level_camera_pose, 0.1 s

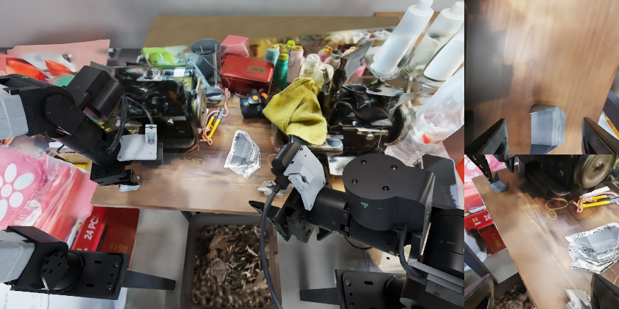R 47 375 156, -72 48 50, 56 0 83, 71. L -236 455 237, 15 99 7, 15 5 -99, 53. Camera 515, -3 86 52, 100 4 0
R512594289428548550556500583071 L441614309515599507515505401053

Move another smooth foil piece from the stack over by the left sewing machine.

R512594289428548550556500583072 L453610311519598508532501405054
